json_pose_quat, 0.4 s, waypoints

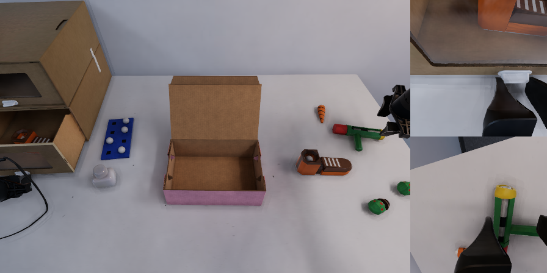R 478 -466 78, 29 -6 -96, -94 20 -29, 54. L 350 525 19, 74 3 -67, 4 -100 0, 31. Camera 10 31 575, 65 1 -76, -1 -100 -1
{"right": {"position": [0.478, -0.466, 0.078], "rotation": [0.095, -0.624, 0.768, -0.114], "gripper": 0.054}, "left": {"position": [0.350, 0.525, 0.019], "rotation": [0.009, -0.915, -0.016, -0.404], "gripper": 0.031}}

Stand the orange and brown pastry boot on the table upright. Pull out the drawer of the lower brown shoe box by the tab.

{"right": {"rotation": [0.095, -0.623, 0.768, -0.114]}, "left": {"position": [0.306, 0.521, 0.018], "rotation": [0.007, -0.915, -0.016, -0.403], "gripper": 0.018}}
